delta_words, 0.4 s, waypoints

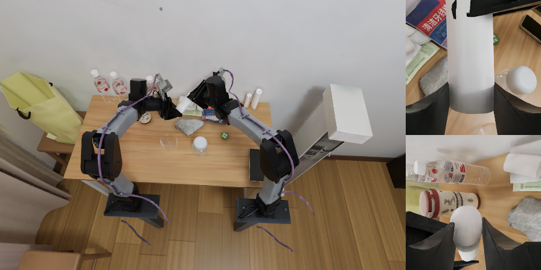R -41 761 597, -52 44 73, 63 78 -2, 28. L -100 801 549, 89 35 29, 40 -32 -86, 47. Camera 977, 1 88 47, 100 -1 0

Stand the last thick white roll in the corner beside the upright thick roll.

R left 1 up 1 near 1 tipnear 1 close 28 L right 0 tipaway 0 open 27
